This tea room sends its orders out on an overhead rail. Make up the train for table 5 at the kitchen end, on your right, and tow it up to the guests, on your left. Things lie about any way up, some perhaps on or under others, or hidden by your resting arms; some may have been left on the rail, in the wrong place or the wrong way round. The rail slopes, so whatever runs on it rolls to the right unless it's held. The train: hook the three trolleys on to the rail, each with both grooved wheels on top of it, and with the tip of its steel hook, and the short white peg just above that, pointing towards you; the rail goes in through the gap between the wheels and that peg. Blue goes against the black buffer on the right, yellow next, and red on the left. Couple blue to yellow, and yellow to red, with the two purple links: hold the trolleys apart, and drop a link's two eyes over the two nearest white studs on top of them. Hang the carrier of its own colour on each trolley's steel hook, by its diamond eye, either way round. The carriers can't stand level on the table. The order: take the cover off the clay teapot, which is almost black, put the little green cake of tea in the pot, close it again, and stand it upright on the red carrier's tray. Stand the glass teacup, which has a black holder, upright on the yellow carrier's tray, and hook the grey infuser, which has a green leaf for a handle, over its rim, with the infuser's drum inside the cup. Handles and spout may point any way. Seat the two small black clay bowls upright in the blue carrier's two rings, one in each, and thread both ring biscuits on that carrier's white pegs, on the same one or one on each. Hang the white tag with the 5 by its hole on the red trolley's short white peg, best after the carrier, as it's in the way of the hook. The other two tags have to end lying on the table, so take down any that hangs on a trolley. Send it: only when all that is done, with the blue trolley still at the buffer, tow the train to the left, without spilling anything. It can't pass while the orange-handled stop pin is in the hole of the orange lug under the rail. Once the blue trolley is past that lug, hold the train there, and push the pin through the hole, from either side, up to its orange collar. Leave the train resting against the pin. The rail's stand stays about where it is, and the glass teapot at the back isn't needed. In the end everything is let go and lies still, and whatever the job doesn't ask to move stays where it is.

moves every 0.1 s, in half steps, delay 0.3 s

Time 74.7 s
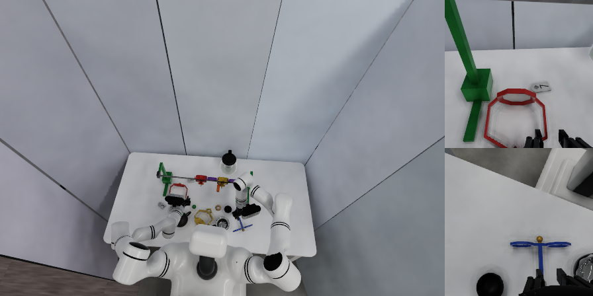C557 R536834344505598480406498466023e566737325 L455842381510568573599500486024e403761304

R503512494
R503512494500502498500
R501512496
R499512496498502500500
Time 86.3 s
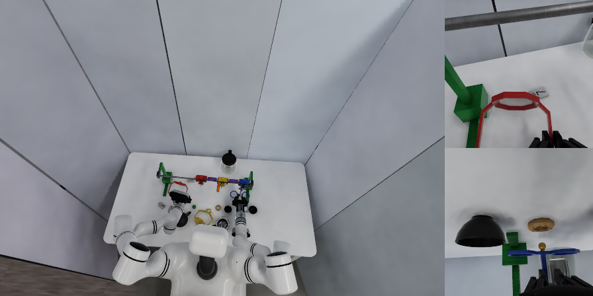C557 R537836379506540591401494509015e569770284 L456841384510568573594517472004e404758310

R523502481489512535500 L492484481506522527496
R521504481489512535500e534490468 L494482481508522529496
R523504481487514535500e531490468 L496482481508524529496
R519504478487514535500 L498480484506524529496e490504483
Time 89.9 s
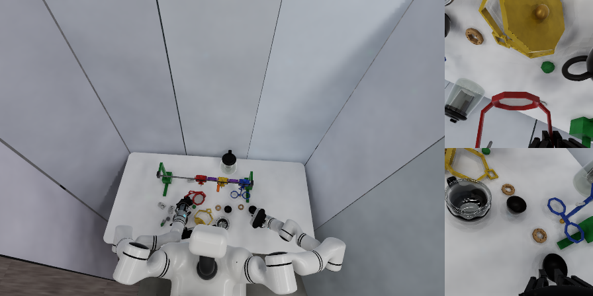C557 R555839352471582549549469582015e607738280 L461827376507552585404528491004e406764301

L518506515505514523496
L512502520504510515496
L510500517503506510496e509508491
L507500509501504506496e507512481
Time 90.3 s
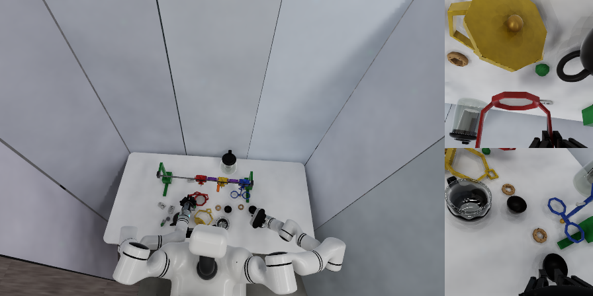C557 R555839352471583548549469582015e607738280 L464828378507550586400509503004e410766301

L503502504
L501502510500500502496
L500500512
L504498513502502502496
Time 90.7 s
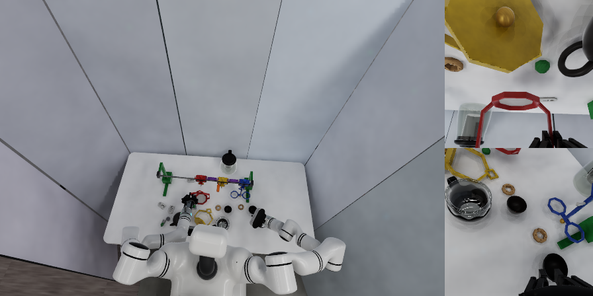C557 R555839352471583548549469582015e607738280 L466828381508550586400502508004e412767301

L502500512e505504495
L501498508e503506490
L500500500
hold
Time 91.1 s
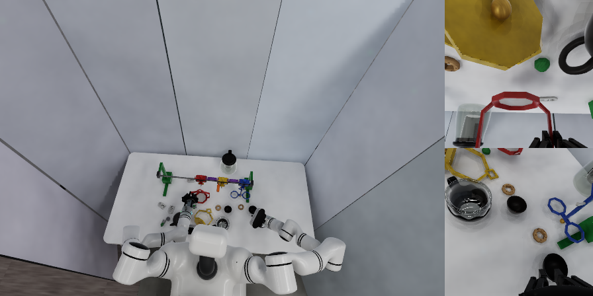C557 R555839352471583548549469582015e607738280 L466828383507549587400501508004e412767301

hold
hold
hold
L503498508
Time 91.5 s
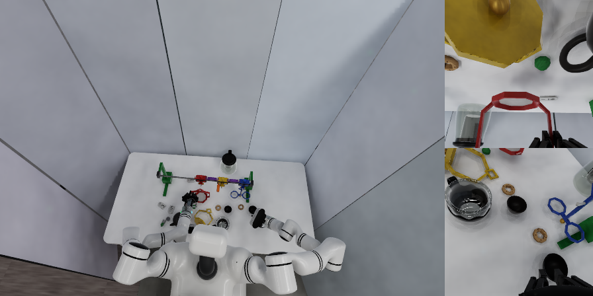C557 R555839352471583548549469582015e607738280 L466829383507549587400500508004e413767301

L504498515
L503498523
L503498525
L503498527
L503500525
R495512507 L503502523
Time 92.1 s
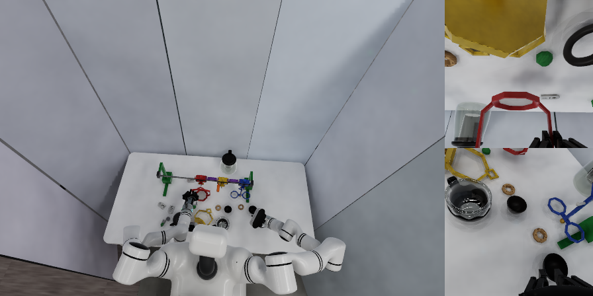C557 R555839352471583548549469582015e607738280 L467828387507549587400501508004e414767302

R492524513 L503502521
R492516513 L502500512
R490512513 L501502506
R492514513 L501506504
